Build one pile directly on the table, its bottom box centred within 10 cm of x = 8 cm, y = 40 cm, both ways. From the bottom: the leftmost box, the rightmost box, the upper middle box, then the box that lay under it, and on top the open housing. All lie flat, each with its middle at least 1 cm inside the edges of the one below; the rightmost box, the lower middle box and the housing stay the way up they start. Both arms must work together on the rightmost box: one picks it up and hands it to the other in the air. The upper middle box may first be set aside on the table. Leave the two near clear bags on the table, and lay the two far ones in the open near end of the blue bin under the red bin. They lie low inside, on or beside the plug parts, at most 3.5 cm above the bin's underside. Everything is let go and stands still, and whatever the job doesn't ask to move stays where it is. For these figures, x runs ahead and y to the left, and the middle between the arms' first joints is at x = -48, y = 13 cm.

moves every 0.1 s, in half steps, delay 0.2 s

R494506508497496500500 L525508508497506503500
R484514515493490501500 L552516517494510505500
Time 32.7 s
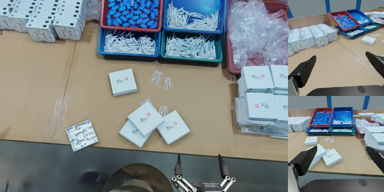C565 R535666291500525597600501500102e504677137 L380669333553529580583499445100e323678190

R479516522490488500500e568464501 L565518522494514505500e440478569
R481518524492488499500e577454499 L569520521494516505500e431466577
R478526523489486499500 L566528521492516506500
R487520513492492499500 L544518513494510502500
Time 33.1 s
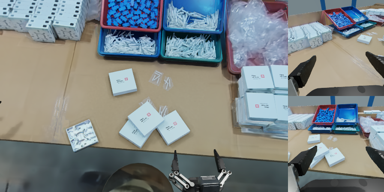C565 R532668294494529596600501506102e511674138 L390672337558533575579500439100e317676198

R487512516493492498500e555460507 L544514516495508504500e458468563
R481518521492488499500e573444510 L558520520492512506500e449454586
R478526523487484497500 L568526520492516509500
R489522514492490499500 L541518515497510505500
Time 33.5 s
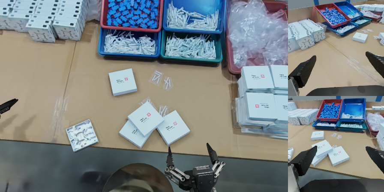C565 R528671298487534593599501514102e523668140 L401675340562538568574499433100e309671212

R488514517493492498500 L543514514498510504500e475462567
R481518521490488498500e564440525 L556520518494512505500e474452591
R477516526490486498500e578424532 L565524522492514509500
R489522514492492496500 L541516515497508505500
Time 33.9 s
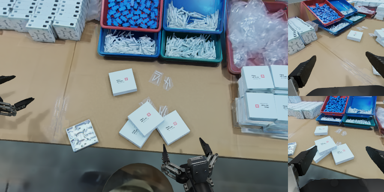C565 R524675302480540589598501522102e533661144 L412679343566543561568499427100e304666228

R489522514493492498500 L542512517498508504500e502478566
R484518521490488498500e553442539 L556520521495512507500e512480584
R482518525489486496500e562424550 L563520526495514509500
R490516516493492495500 L544512519497510505500
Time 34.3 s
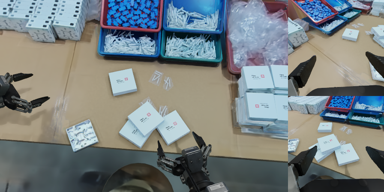C565 R520678306473546585596501529102e544650150 L423683346569548554562499422100e304662243

R489516514495492497500 L545510517498510504500e521494558
R481518521492488496500 L555520523496512508500e530490571
R482518525491486495500e552388573 L564522525495514509500
R493514516492492496500e535408552 L544512519497508505500
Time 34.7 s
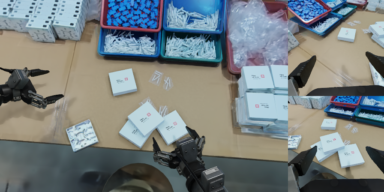C565 R516682310468551580593501537102e553637159 L433686350571553547555500417100e310662257

R493520514491492495500 L542512520498508504500
R484522521491488495500 L555520520495512507500e533472569
R488528520488486489500 L566522524496514508500e542464580
R492530509492490494500 L541512521499508506500
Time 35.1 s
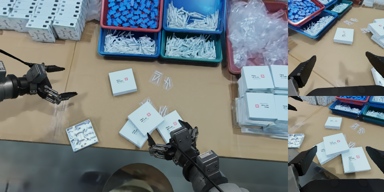C565 R512683314462555575590502544102e561614174 L444689353572557539549499413100e316661270

R489522512493490495500 L541514518498508507500
R484522518491488495500 L555520520496512508500e548476559
R479518525492486494500 L567520525496514508500
R490516516495492497500 L539514522498508507500
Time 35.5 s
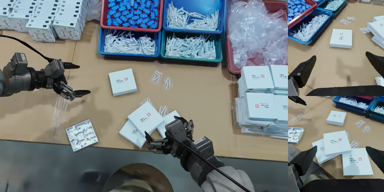C565 R510688317459561568586501551102e561596190 L455693357572562532542500409100e324656281

R489516514495492497500 L541516521498508507500
R486518517493490495500 L548520520499510508500e548462549
R485514520495490494500 L549516519498510507500e551456549
R490512516496492495500 L535514521499508508500
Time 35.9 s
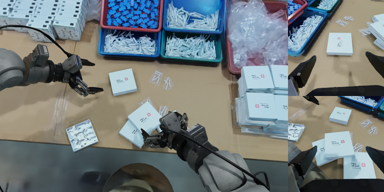C565 R506691321456565562582501557102e559591202 L466696360571566525534499406100e334652291

R493508511496494498500 L523510515499504506500
R495506509496496498500 L520508512500504503500
R495506507 L519510510500504503500e521462522
R494506505499496498500 L518508509e519456523
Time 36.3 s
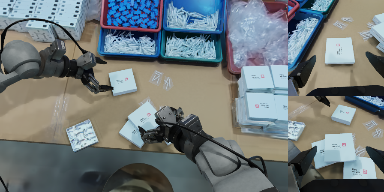C565 R504693324455569557579500562102e557588210 L473698363570569521528500404100e343646299

R495506504 L510506510502504506500
R497504505499498498500 L512506508
R497504505499498498500 L515504509
R497504505499496498500 L511506507500502503500e517470514
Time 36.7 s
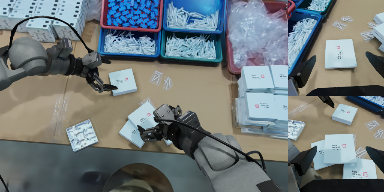C565 R503694325454569556577500563102e556588213 L477699364569570519526500403100e346640302

R495504504 L509506505e517460517
R498502504 L503502510
L499502506
hold
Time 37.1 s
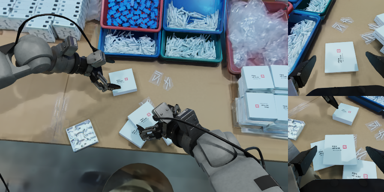C565 R502695326454570554576500565102e556587214 L479700365568571518525501403100e349637304

hold
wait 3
R494514505 L507514499
R489526509 L514526499
R486542509 L515544496
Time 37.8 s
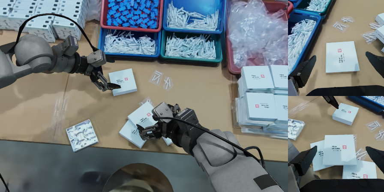C565 R502695326454570555576500565102e556588215 L479700365568571518525501403100e349636304

R488548510 L513554497e522504505
R492542506 L507546499e518496506
R498530504 L500534500
R501522504 L499520506
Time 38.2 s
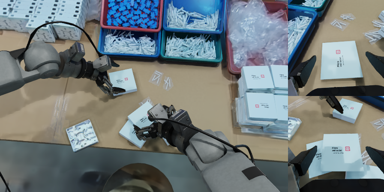C565 R499703328454570554576500565102e555590221 L482708364569570518525500403100e353638305

R500518503 L501520502
R500512500 L499516498
R500504500 L499510498e505486506
R501502502499500498460 L500504500500502500460e505484506
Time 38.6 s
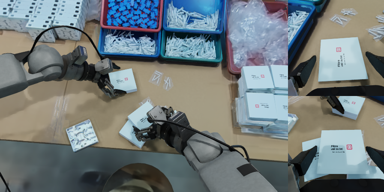C565 R499707328454570554576500565102e554592224 L483712365568571518525501403100e354638305

R501500502499500498460 L497502503501502502460
R501500502500500500460 L498500501500500500460
R502500499500500500460 L499502498500500500460
R502500499500500500460 L500500500500500500460
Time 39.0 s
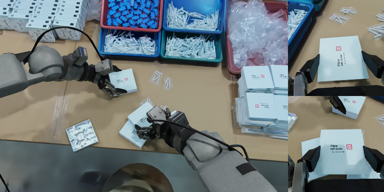C565 R499707329454570554576500565084e554592225 L483713365569571518525500403084e355637306

R502500499500500500460 L500500500500500500460
R500484500 L497474500
R500470500 L494448499
R490460510 L469446500502498499490
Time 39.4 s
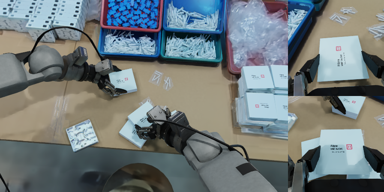C565 R499707329454571554576500565084e554592225 L483713365568571518525500403084e354636306

R484460518 L445462496502496499490
R478464521 L434484492
R472480528 L439492488499496498490
R467496535 L436496488499496498490e444478479
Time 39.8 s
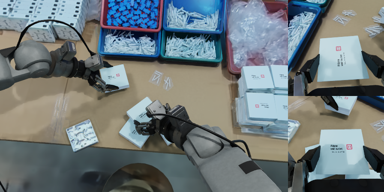C565 R497700331454571554577500564084e553589225 L472705365568571520527501404084e345632303

R466506538500502500490 L431502489500496500490e443476477
R481506524 L458504493
R479508522 L460502492500496500490
R475510533 L444502489
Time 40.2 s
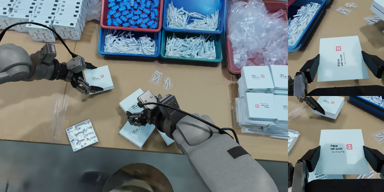C565 R492699337454570555577500564084e551589230 L461705363567571521530500405084e335629299

R465510539 L426506491500494500490
R481506524 L457506491
R482508522e494516521 L461504488
R477514532e488520530 L446504487499498498490
